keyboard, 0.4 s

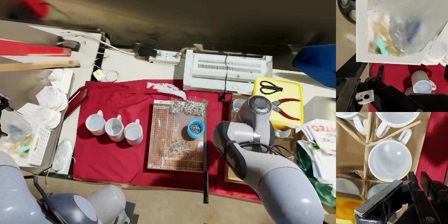R 281 1064 303, 1 100 -2, -100 1 -3, 15. L -559 863 298, 0 100 0, 0 0 100, 88. Camera 1212, 0 93 37, 100 0 0

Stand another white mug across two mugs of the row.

R> d20 r1 s2 e7
